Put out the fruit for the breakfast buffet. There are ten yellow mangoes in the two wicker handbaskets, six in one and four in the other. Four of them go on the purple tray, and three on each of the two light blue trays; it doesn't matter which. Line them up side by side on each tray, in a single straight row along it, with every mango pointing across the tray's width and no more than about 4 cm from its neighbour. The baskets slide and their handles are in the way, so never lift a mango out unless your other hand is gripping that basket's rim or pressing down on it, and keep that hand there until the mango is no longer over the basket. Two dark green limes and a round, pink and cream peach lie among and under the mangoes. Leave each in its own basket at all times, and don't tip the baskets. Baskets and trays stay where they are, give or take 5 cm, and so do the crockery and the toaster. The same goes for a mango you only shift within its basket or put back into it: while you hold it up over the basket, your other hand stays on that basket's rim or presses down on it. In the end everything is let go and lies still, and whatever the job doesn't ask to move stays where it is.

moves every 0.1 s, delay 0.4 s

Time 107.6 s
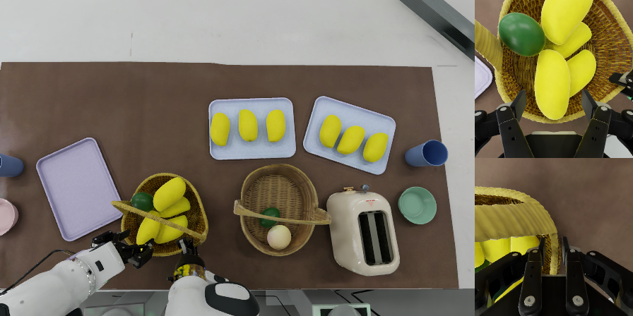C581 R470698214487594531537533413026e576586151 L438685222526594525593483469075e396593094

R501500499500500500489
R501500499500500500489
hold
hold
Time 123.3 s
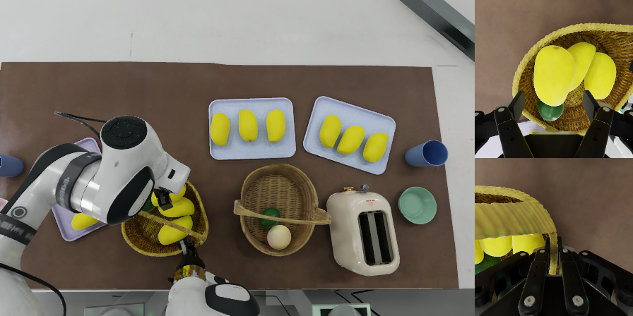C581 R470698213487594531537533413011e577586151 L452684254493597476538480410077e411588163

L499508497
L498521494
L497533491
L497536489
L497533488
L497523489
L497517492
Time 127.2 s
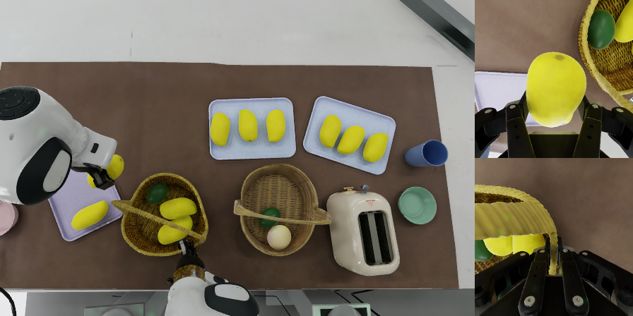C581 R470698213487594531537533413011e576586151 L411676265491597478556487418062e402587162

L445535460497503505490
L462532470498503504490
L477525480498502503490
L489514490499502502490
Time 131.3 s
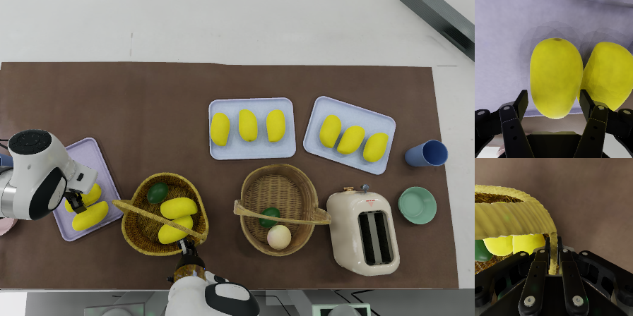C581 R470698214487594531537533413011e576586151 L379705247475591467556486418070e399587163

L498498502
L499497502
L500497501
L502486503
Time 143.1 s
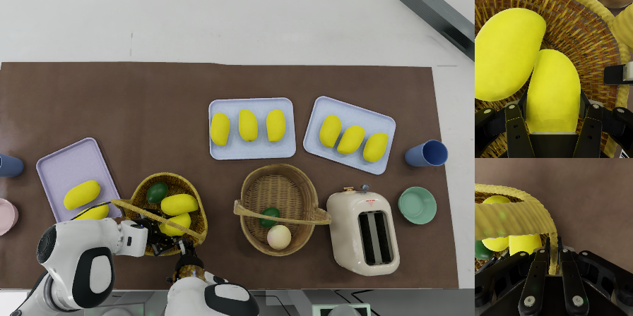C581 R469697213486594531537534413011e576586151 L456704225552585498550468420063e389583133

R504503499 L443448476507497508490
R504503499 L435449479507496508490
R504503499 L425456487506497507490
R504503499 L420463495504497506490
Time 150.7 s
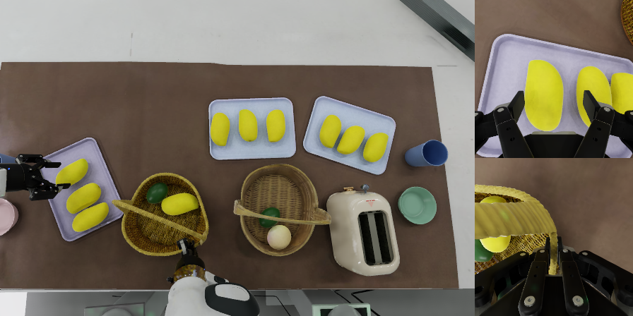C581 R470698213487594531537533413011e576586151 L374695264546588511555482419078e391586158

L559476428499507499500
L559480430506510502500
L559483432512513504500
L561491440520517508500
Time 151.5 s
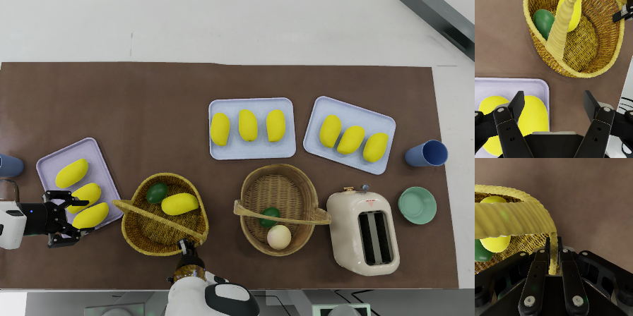C581 R470698213487594531537533413011e576586151 L407680234552585499539475412078e384585121

L570520490521513510500
L560523512517504501500
L550524529513497493500
L536530542508492487500
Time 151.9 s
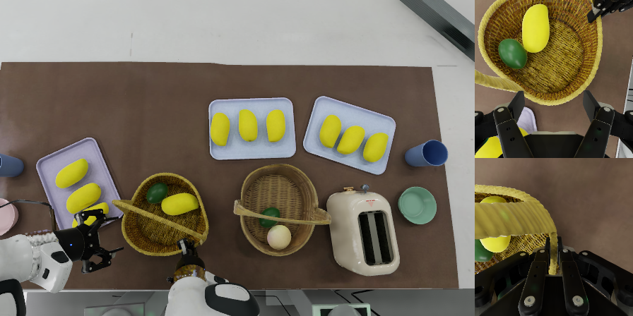C581 R470698213487594531537533413011e576586151 L428680224543590510522500402078e381590104

L526537548504491485500
L517535539501493490500
L513529529500496495500
L512516519
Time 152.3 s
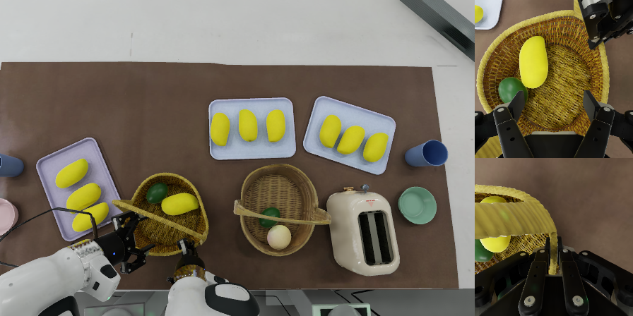C581 R470698213487594531537533413011e577586151 L447684228544586524518518403078e379589109

L510507512
L507502506
L505500503
L504499501
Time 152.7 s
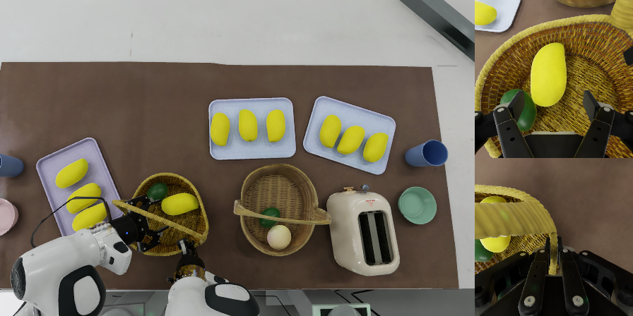C581 R470698213487594531537533413011e577586151 L451694237552581528527516405078e378585128

L504499501
L504499501
L504499501
L504500500
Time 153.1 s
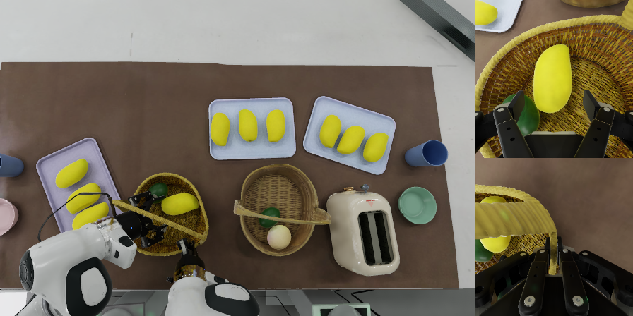C581 R470698213487594531537533413011e577586151 L453696240552581528527516405078e380584133

L502500499
hold
hold
hold
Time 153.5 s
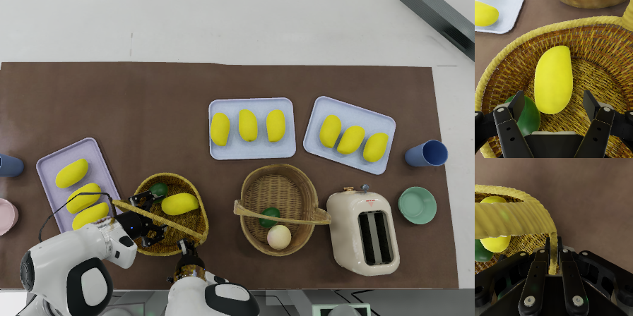C581 R470698213487594531537533413011e577586151 L453696241552580529527516405078e380584133

hold
hold
L508514504
L518528509
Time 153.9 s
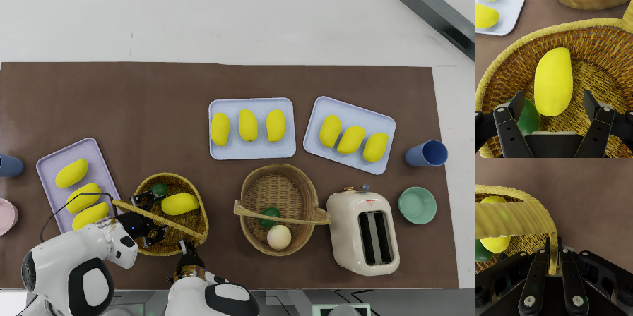C581 R470698213487594531537533413011e577586151 L454696241552580529527517405078e380584134

L520533511
L519531514500500503500
L514521516500500504500
L510513515501500503500
L506506513
L504503511
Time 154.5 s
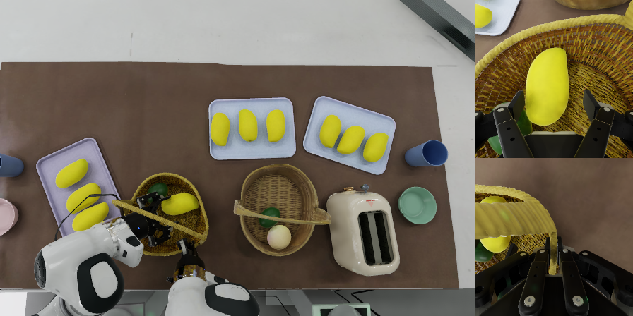C581 R470698213487594531537533413011e577586151 L457702240555578529528516405078e381584141

L503501509
L503500508
L503499507500500500460
L503499506500500500460
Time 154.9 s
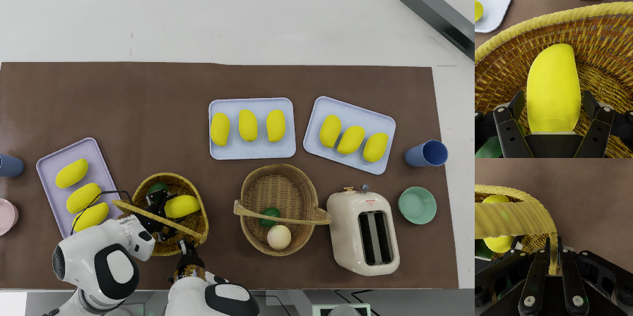C581 R470698213487594531537533413011e577586151 L460707242553580529527517405078e388584148

L503499506500500500460
L503500505500500500460
L504500504499500500460
L504500503499500500460
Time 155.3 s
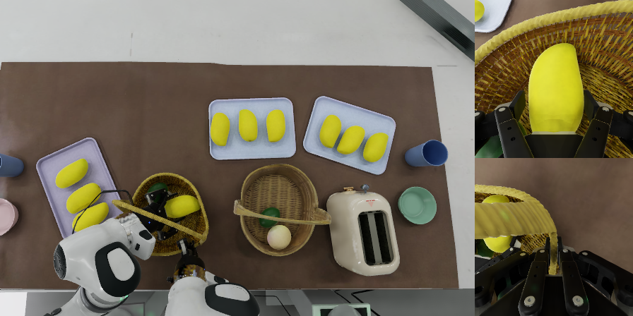C581 R470698213487594531537533413011e577586151 L460707243553580530527518405069e389584148

L503500503499500500460
R499501498 L503500502
R499501497 L502500501
R499501497
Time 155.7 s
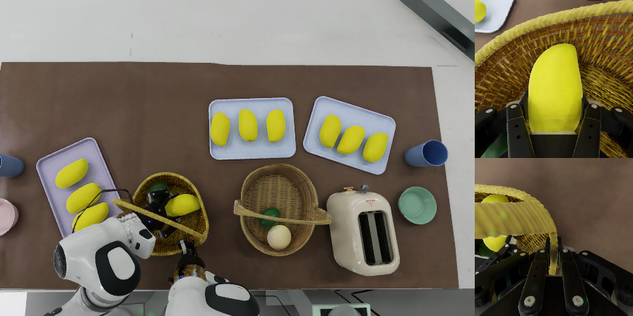C581 R470698214487594531537534413011e577586151 L460707244552580530527518406060e390584148

R498501497
R498501497 L497490497
R499501497 L493480494
R498501497 L487470489499499502490
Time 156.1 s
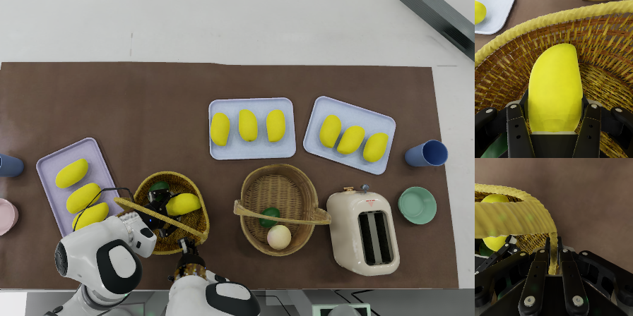C581 R471698214487594531536534413011e577586151 L461707244552580530527518405060e391584149

R499501497 L482461483500499502490
R500501498 L472456471500498506490
L464453461500497509490
R503501503 L454454452500495515490
R503501503 L446457448500494520490
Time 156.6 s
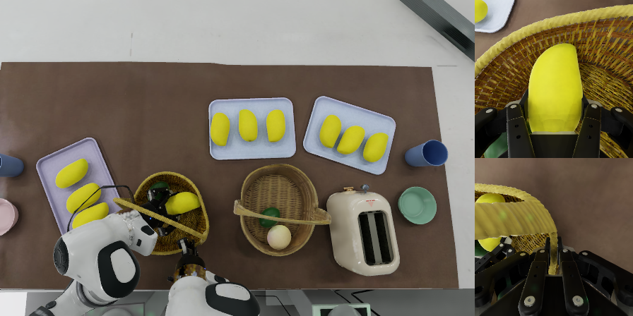C581 R470698214487594531537534413011e577586151 L460705245549583529527517405060e390583145

R503501503 L439461448501492523490
R503501503 L435465452502491525490
R503501503 L427467459503490526490
R503501503 L422467466503490527490
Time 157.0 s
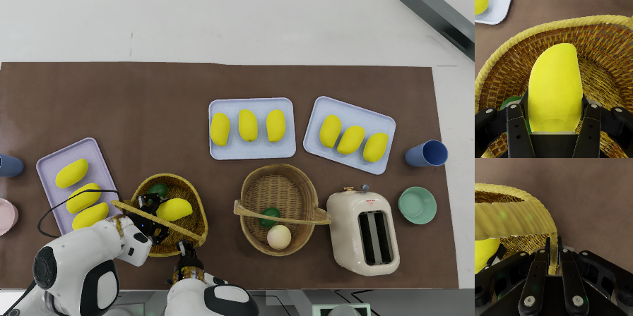C581 R470698213486594531537534413011e577586151 L454695238538589524527514405060e388584129

R503501503 L416465481504490525490
R502501502 L414463494505490522490
R502501501 L416461510505489517490
L418462520505490514490
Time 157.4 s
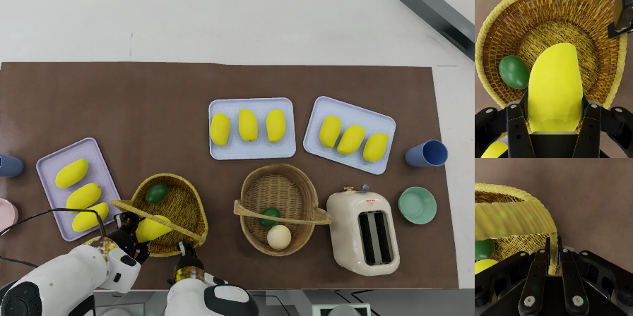C581 R470698213486594531537534413011e577586151 L439685227517596522529516406060e389588106

L422466530504490509490
L424470537503491506490
L428477545502491503490
L431483551502491501490
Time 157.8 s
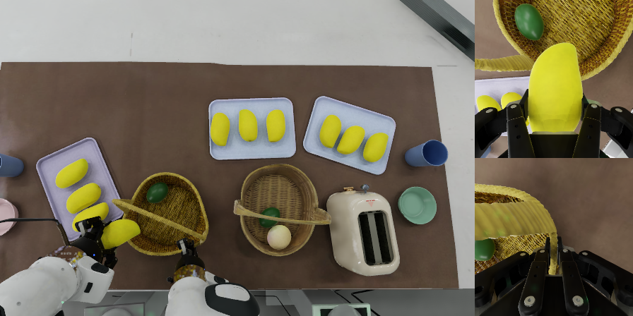C581 R470698213487594531537534413011e577586151 L419675226499597523534522408060e393593096

L435491558501491498490
L437496562501491496490
L442504565501493493490
L448509566500494489490
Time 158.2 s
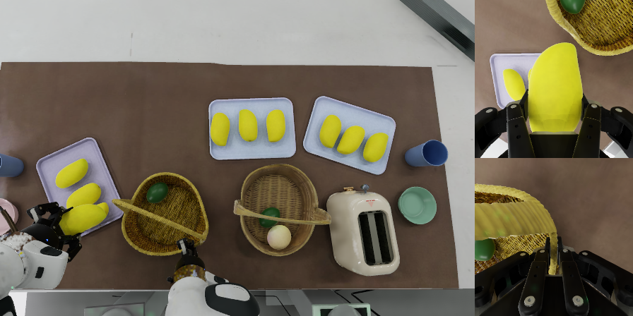C581 R470698213487594531537534413011e577586151 L400666237497596526542525413060e396590100

L454518565500498486490
L458524565499502484490
L464533563499506483490
L467540560499508483490
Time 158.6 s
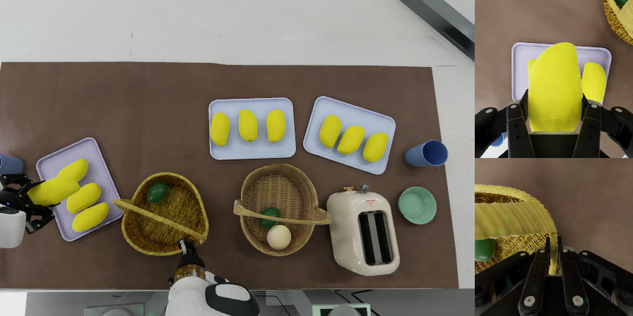C581 R470698214487594531537534413011e577586151 L384665254503597526552521417060e395584119

L472548552498510484490
L475554546499511486490
L480542532499508491490
L484529519500505495490
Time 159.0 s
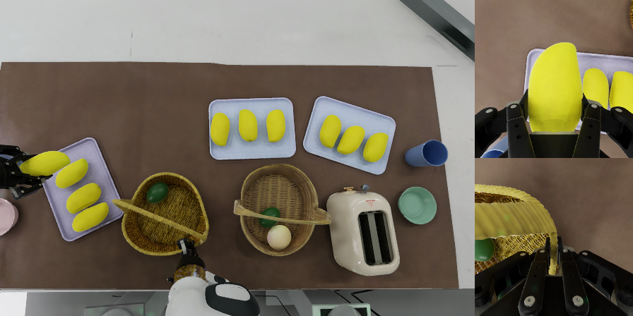C581 R470698214487594531537534413011e577586151 L373675272523594524553509416060e392584144

L488511508501502497490
L492497501
L493489496
L492487494
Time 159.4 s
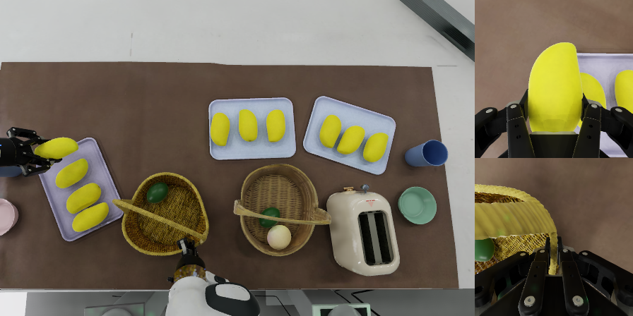C581 R470698214487594531537534413011e577586151 L368691284537591520545500411060e391590168

L492487493
L493488493
L494488493
L494488493
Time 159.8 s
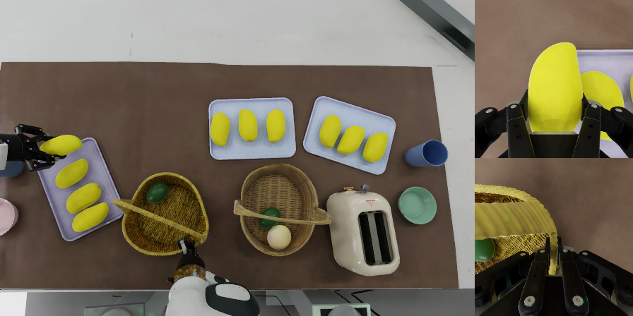C581 R470698214487594531537534413011e577586151 L367697287539590518543499410060e391593175

L495489493
L498490494
L502492495
L504496496
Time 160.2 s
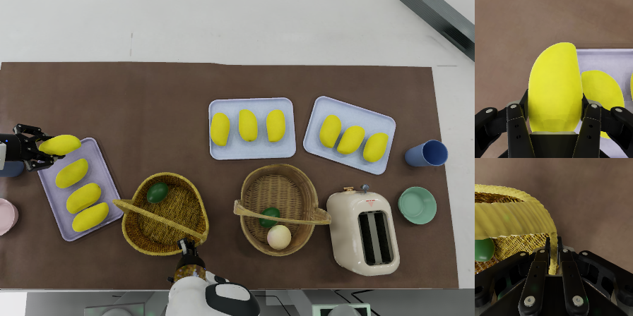C581 R470698214487594531537533413011e577586151 L366697287539590518544499410060e391593175

L504501496
L503504496
L501504497
L499503499
